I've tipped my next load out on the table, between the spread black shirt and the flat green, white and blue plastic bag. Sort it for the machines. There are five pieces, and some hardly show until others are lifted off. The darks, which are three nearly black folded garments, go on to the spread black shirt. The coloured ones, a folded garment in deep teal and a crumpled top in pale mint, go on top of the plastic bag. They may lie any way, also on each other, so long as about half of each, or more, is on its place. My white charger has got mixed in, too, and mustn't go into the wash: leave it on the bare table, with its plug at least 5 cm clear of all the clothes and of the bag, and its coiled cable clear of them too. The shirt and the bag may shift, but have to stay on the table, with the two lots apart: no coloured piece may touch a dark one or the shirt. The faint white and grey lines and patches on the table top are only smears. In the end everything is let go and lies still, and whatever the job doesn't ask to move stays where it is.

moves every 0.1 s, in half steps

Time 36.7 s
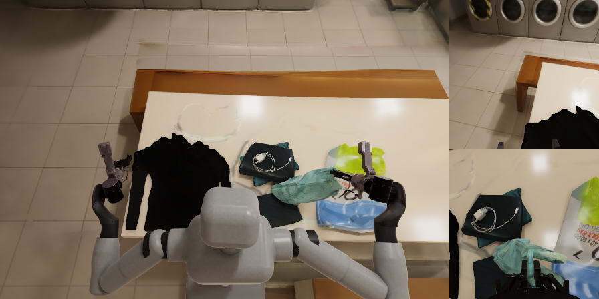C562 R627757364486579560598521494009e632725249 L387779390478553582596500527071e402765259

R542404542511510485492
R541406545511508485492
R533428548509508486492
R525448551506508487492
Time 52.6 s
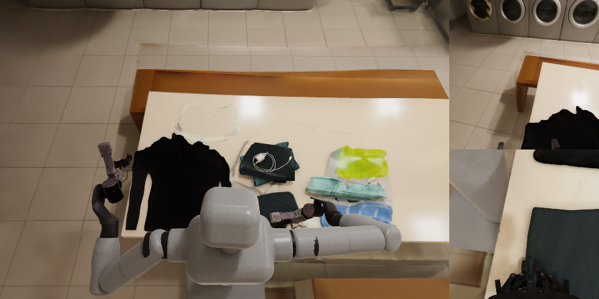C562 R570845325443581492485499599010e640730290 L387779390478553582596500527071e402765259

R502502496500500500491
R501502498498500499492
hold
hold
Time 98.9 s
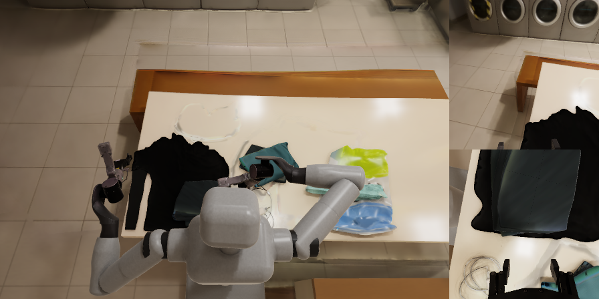C562 R525804357468595502480491598059e619717335 L387779390478553582596500527071e402765259

R554514527502498492500
R554516527501498494500
R554516527503496495500
R554516525503498493500
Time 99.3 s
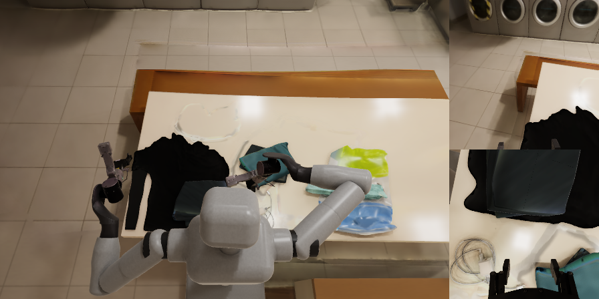C562 R535807362472596503476490597059e622715332 L387779390478553582596500527071e402765259

R554516525502498492500
R554516525501496494500
R554516527503498495500
R554516525503498493500
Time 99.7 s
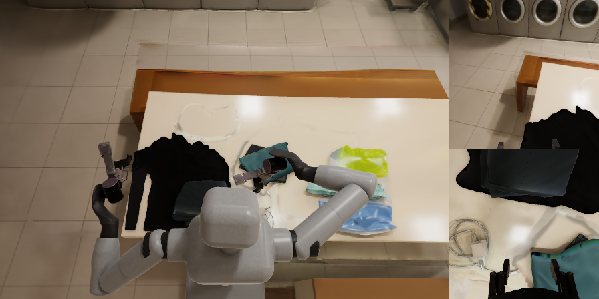C562 R545809368476597504472489595059e624713329 L387779390478553582596500527071e402765259

R553516523502498492500
R553516524501498494500
R554516525501498494500e514510484
R557516524502498492500e514512484
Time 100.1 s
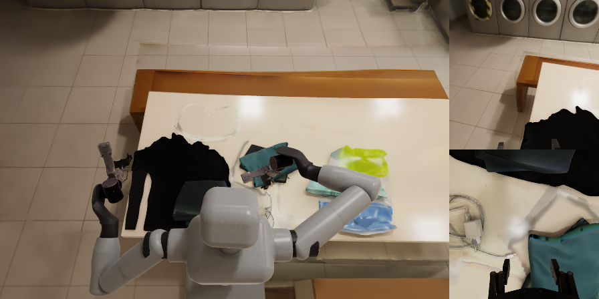C562 R555812373480598505469489594059e626714326 L387779390478553582596500527071e402765259

R552518522503498495500
R551518524503496495500
R554518521501496494500
R554518521501498494500
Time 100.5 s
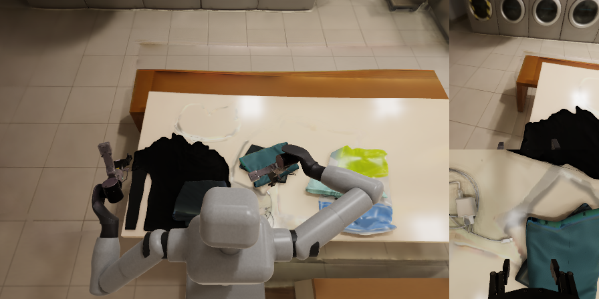C562 R564815378483598507465488593059e628715324 L387779390478553582596500527071e402765259

R555516523502498492500
R555516523502498492500
R553516523503498495500
R536512512e506512492
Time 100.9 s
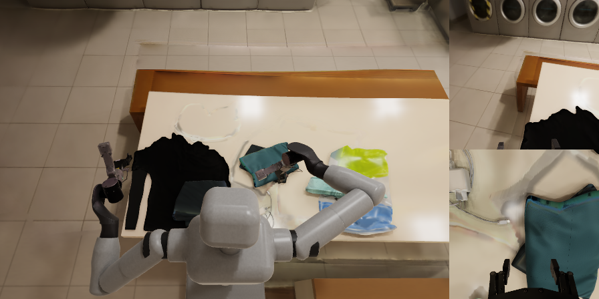C562 R574817382487599509462487592059e628715323 L387779390478553582596500527071e402765259

R531512510500500496500
R530512512500498496500
R534510513
R522508504499500497500
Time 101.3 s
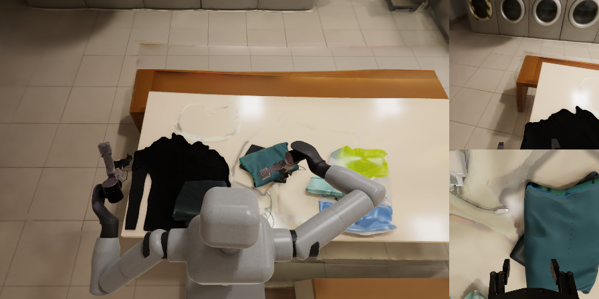C562 R579819385489599509461487591059e629716323 L387779390478553582596500527071e402765259

R521510503500498496500
R521510503
R521510503
R517508501
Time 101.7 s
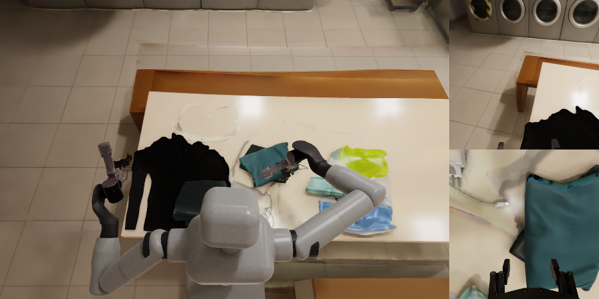C562 R582820387490599510459487590059e629716323 L387779390478553582596500527071e402765259

R517508501
R517508501499500497500
R519508502
R513506501
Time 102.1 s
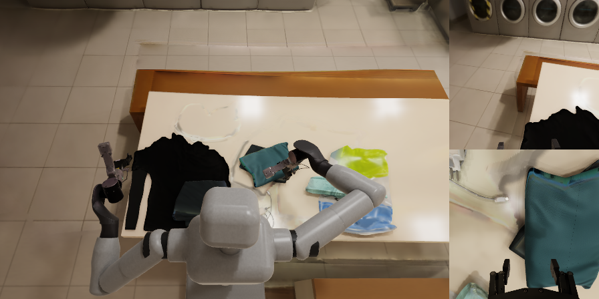C562 R584820388490599510459487590059e629716323 L387779390478553582596500527071e402765259

R508506497
R506506496
R504506495
R504504495
R504504495
R503504497
R503502499
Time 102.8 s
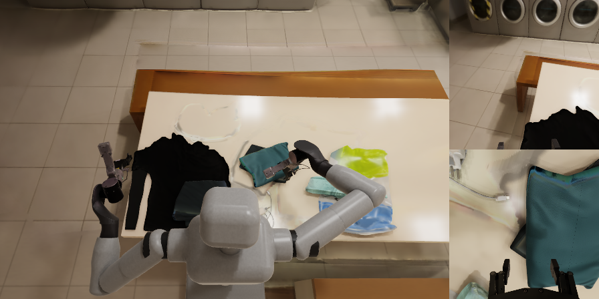C562 R584821387491599509459488590059e629716323 L387779390478553582596500527071e402765259

hold
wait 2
R502520505499500497500
R504538511497500497500
R504548511495498497500
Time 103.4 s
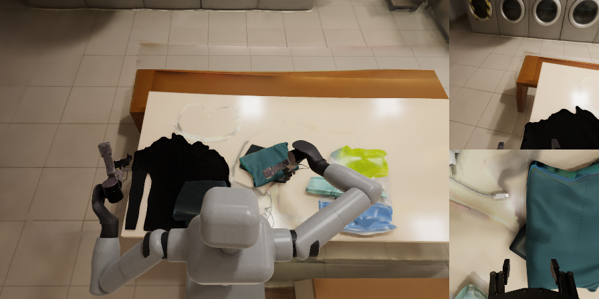C562 R585825389492599508459490591059e627718326 L387779390478553582596500527071e402765259

R504550511495498497500
R501548507
R500542504496500500500
R499532502
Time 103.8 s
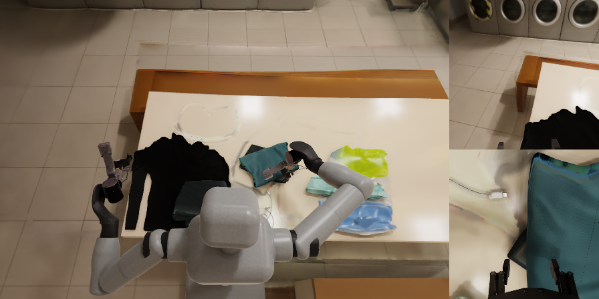C562 R586834390493600505458493591059e623721331 L387779390478553582596500527071e402765259

R499526502
R498522499
R498516499
R498514499e500516500
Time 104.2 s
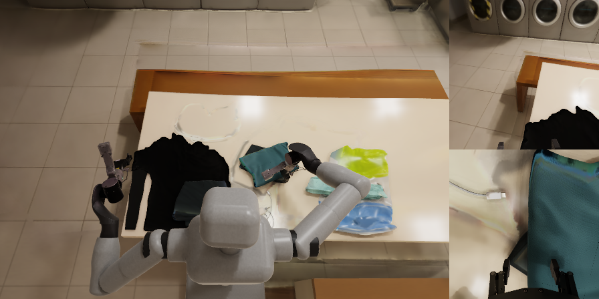C562 R586838390494600505458493591059e622724332 L387779390478553582596500527071e402765259

R497514501e500516500
R497510501
R497510501
R497512501
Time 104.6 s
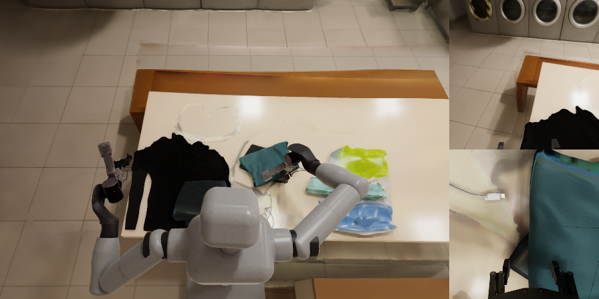C562 R586840391493600505459493591059e622725332 L387779390478553582596500527071e402765259

R497512501
R498510499500500500460
R498508495500500500460
R501508487496500498460
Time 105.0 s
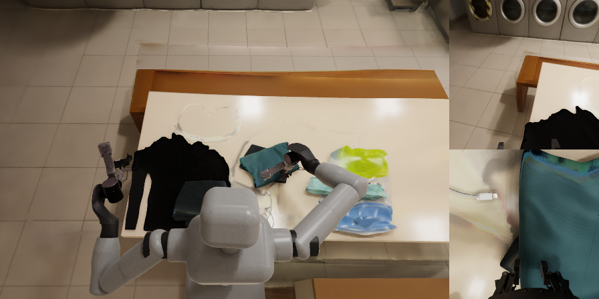C562 R585840392493600506459491591023e621726333 L387779390478553582596500527071e402765259

R503510484496500498471
R502508492498500499483
R499506493500500500491
R501504494498500499491
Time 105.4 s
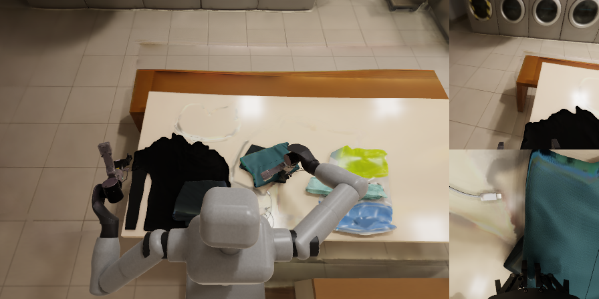C562 R586841391494600506459492591010e621726333 L387779390478553582596500527071e402765259

R501504494497500501492
R501504494
R501504494
R501504494
R500504496
R500504496
R501504494
R501504494
R500504496
R500504496
R501504494
R501504494
R500504496
R500504496
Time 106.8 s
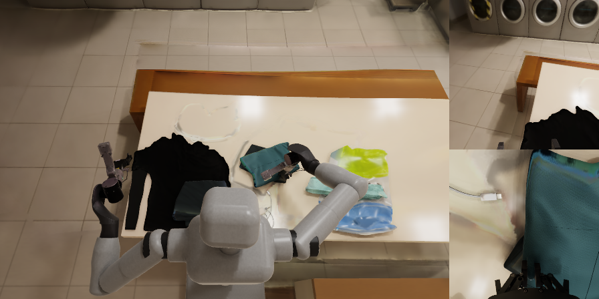C562 R586841391493600505459492591009e622726332 L387779390478553582596500527071e402765259

R502474501506502501492
R504444506512502503492
R507408519519504507492
R508386530523506508492
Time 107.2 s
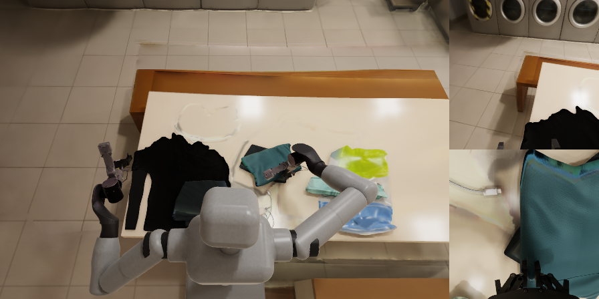C562 R587830392491599513461484591009e627721325 L387779390478553582596500527071e402765259

R507376532524508509492
R506374534526508510492e542488425
R515376534528506511492e538498423
R524380533528506511492
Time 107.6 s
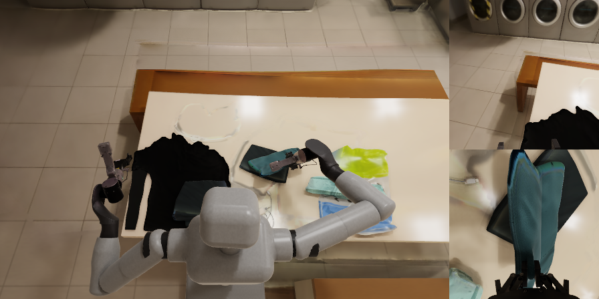C562 R590806397486594530467467588009e635718311 L387779390478553582596500527071e402765259

R541386530526510505492
R550386534527514504492
R564394534527516504492
R573400534527518504492
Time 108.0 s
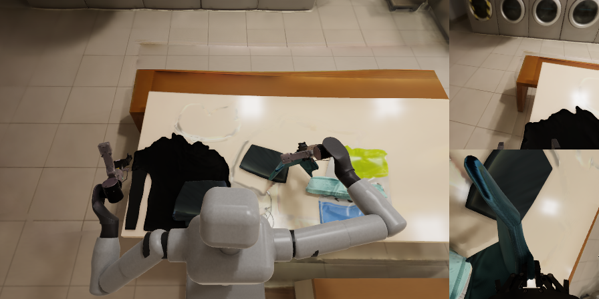C562 R602787403488587547476451584009e639718299 L387779390478553582596500527071e402765259

R576412531525518503492
R575420528523516502492
R568438525519512502492
R559452521517510501492
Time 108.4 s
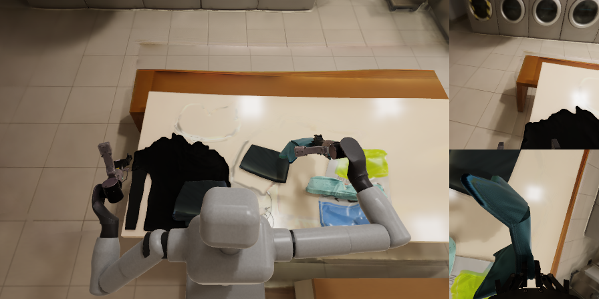C562 R616774407492580559485440579009e640719291 L387779390478553582596500527071e402765259

R553462518513510501492
R554466516511510501492
R556472517511510501492
R559476516509510500492
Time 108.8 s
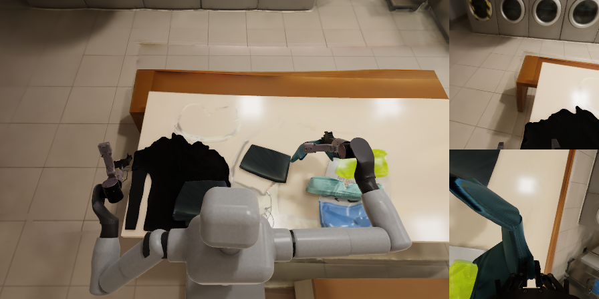C562 R627771410496577564490436576009e640720288 L387779390478553582596500527071e402765259

R559482514505510498492
R559486514505510498492
R559490516507508499492
R558494514505508498492
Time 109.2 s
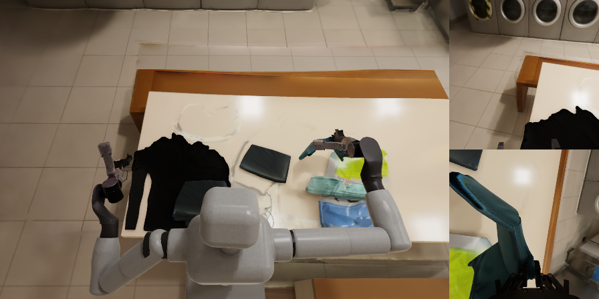C562 R639770412501575566494434575009e640720288 L387779390478553582596500527071e402765259

R557498511503510497492
R556498513505508498492
R556498513505508498492
R559500512503510497492
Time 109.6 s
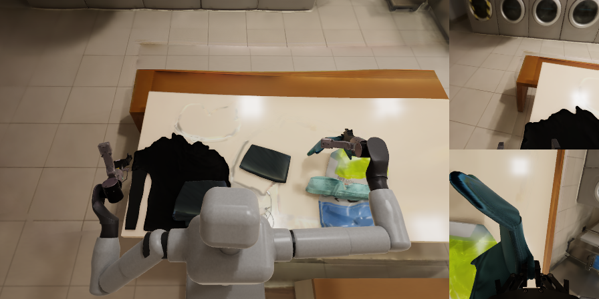C562 R651770414506573568498432573009e640720290 L387779390478553582596500527071e402765259

R556500513505508498492
R556500513505508498492
R559500510503508499492
R557498511503508499492
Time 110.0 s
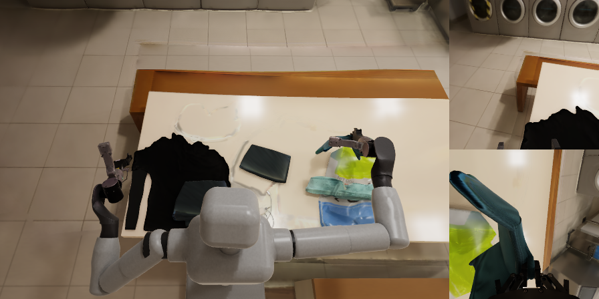C562 R662771416511572569501431572009e640719292 L387779390478553582596500527071e402765259

R558498514505510498492
R556500513505508498492
R557500511505508498492e498510519
R557500511503510497492e497512521
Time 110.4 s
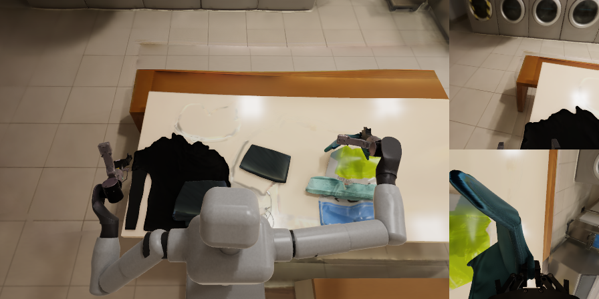C562 R674772418517570570505429570009e640719296 L387779390478553582596500527071e402765259

R555504510503510499492
R554502512504508500492
R558498514505508498492
R557502511505510498492
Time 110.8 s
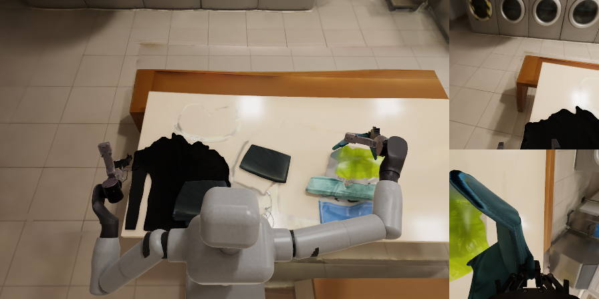C562 R686773419522568570508427568009e639721301 L387779390478553582596500527071e402765259

R551514504503510499492
R548522496500508500492
R533534487495504502492
R517542477489500504492
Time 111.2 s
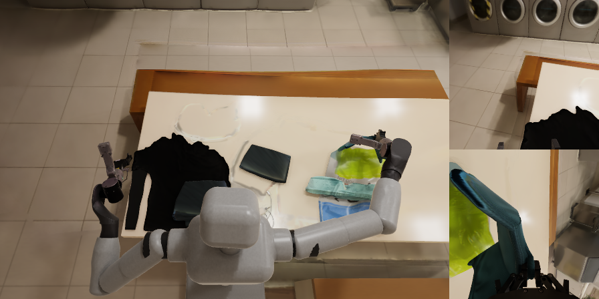C562 R694779417524570567511429569009e637722305 L387779390478553582596500527071e402765259

R503544470488498503492
R497542468489500504492
R494536460489500506492
R494532455488498503492
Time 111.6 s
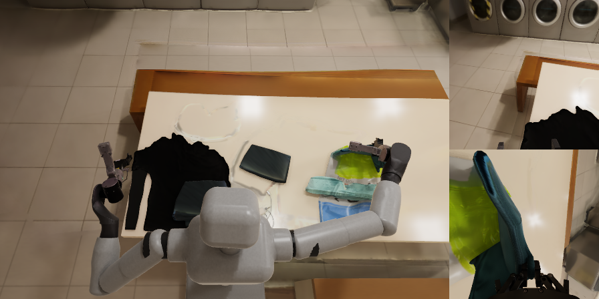C562 R693788410522576561513436576009e638722303 L387779390478553582596500527071e402765259

R494524451489498504492
R491520447489498504492
R494518446489500504492
R493518448489500504492
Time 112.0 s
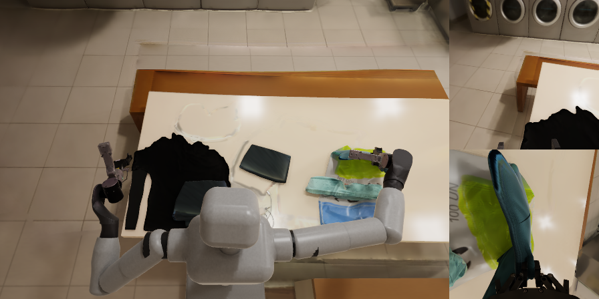C562 R692793399519582554514443581009e639722297 L387779390478553582596500527071e402765259

R492520450489498504492
R494522451489498504492
R493526453492500503492
R492532455492500503492
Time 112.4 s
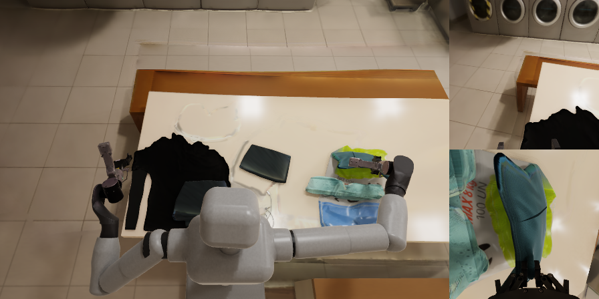C562 R691798390517586549514449585009e640721291 L387779390478553582596500527071e402765259

R494536455489498504492
R493536457489498504492
R494538460491500505492
R494540462491500505492
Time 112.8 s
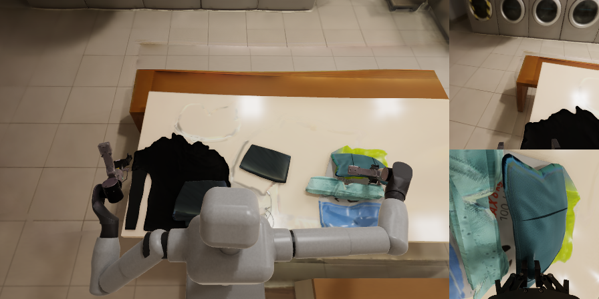C562 R689807380514590542515457589009e640721289 L387779390478553582596500527071e402765259

R497524479
R498518481497500501492
R496520480497500503492
R496524476
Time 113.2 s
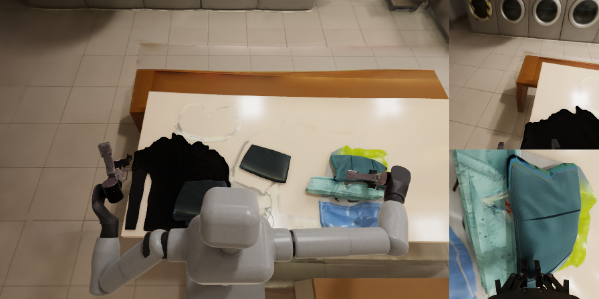C562 R688812375512591538515460590009e641722288 L387779390478553582596500527071e402765259

R498514486497500501492
R499510488
R497510492497500501492
R498510490
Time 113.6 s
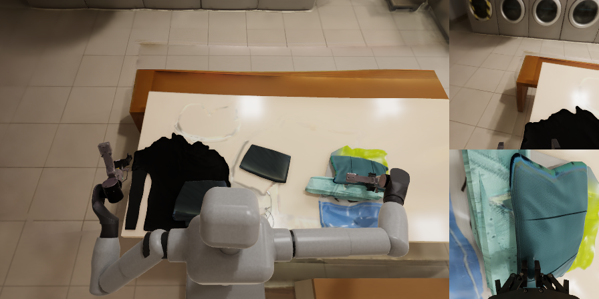C562 R688815373512592537515462591009e641722288 L387779390478553582596500527071e402765259

R497510492497500501492
R497508492
R499508493
R498508495499498502492
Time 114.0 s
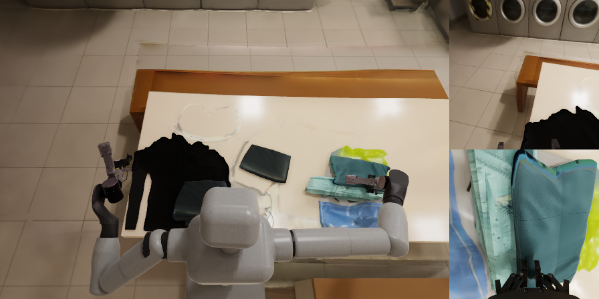C562 R688817371511593535515463592009e641722288 L387779390478553582596500527071e402765259

R498506495
R501502498500500500527
R500498500500500500527
R499498502500500500521
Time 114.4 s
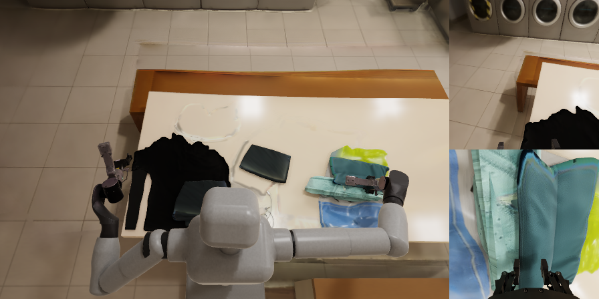C562 R688818370511593535515464592033e641722288 L387779390478553582596500527071e402765259

R499498502500500500505
R500498504
R500498504
R499498502
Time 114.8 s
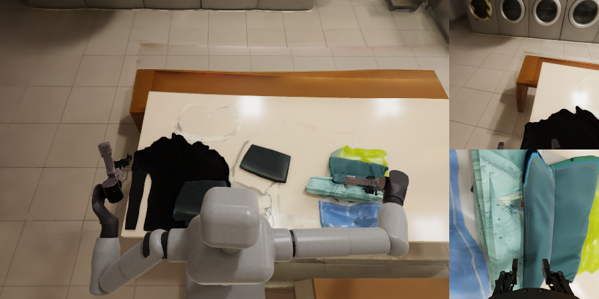C562 R688818370511593535515464592035e641722288 L387779390478553582596500527071e402765259

hold
hold
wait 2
R499470502
R500442500
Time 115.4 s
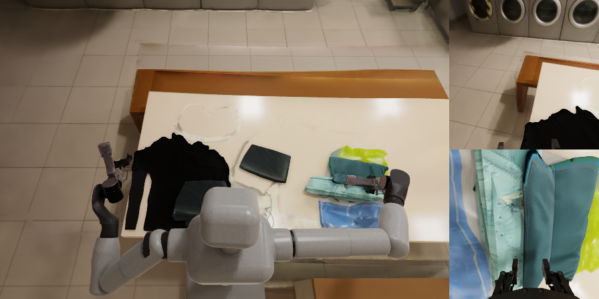C562 R688814370511594533515465593035e641721286 L387779390478553582596500527071e402765259

R484428510503502503505
R465430513502502505505
R453446516502500505508
R453460516501500507506
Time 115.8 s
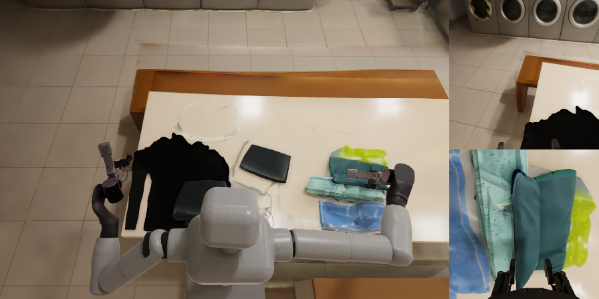C562 R681802371508594533517466592042e641720281 L387779390478553582596500527071e402765259

R451470515498500508509
R451470515499500506506
R448474513499500506509
R448476511501500507506
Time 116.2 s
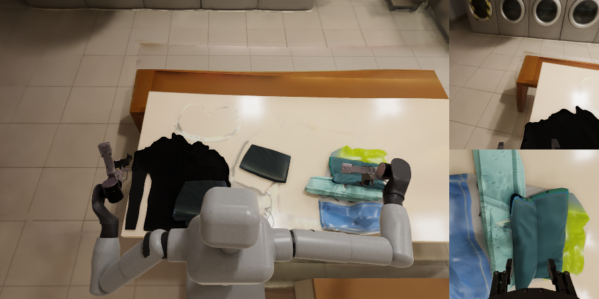C562 R671797374504595532519468593053e641720279 L387779390478553582596500527071e402765259

R446482512501500507509
R446488512498500508506
R444494511498500508500
R443500513499500506500
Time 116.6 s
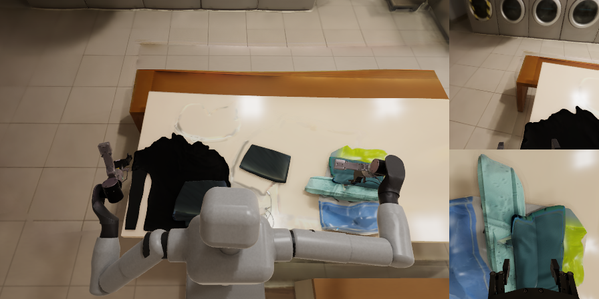C562 R660795376499595531522470593060e641720279 L387779390478553582596500527071e402765259

R442506511498500508500
R442510511497500507500
R443518509497498505500
R441522508497498507500
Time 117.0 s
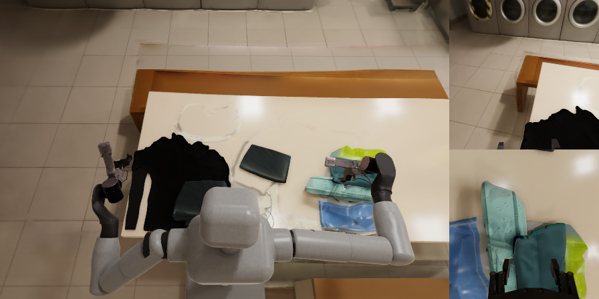C562 R649796378494595530524472593060e641720280 L387779390478553582596500527071e402765259

R445526505497500507500
R446524508497500507500
R445524505497500507500
R446524508497500505500
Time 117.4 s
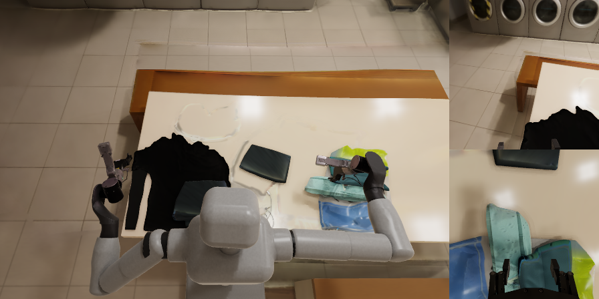C562 R638800380490595529527474593060e641721283 L387779390478553582596500527071e402765259

R445526505497498505500
R443526504497498507500
R445526505497500507500
R446524506497500507500
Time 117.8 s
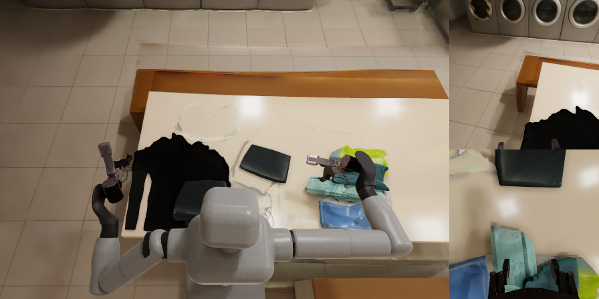C562 R627804382485595528528477593060e641721286 L387779390478553582596500527071e402765259

R445524505497500507500
R445524505497500505500
R446526503497498505500
R446526503497498507500
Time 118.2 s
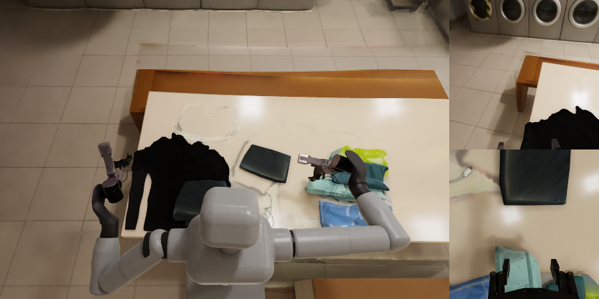C562 R617808384481594527529479593060e640721290 L387779390478553582596500527071e402765259

R446526503497500507500
R445524505497500507500
R443524504495500506500
R445524505496500505500e495522524
